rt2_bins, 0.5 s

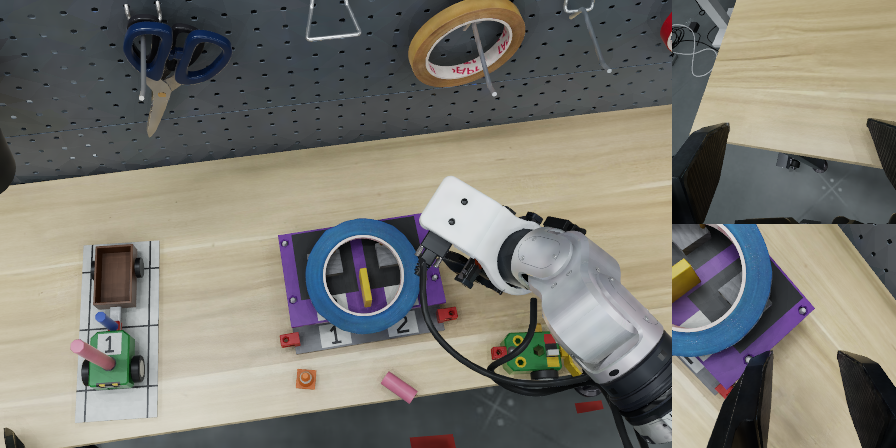R 332 -86 104, 48 32 -82, 77 -61 21, 36. L 183 411 44, 69 41 -59, 27 -91 -31, 82. Camera 107 55 787, 35 -3 -94, -10 -100 0

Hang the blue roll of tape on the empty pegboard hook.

0 138 161 135 123 137 154 142 128 128 128 128 128 128 0
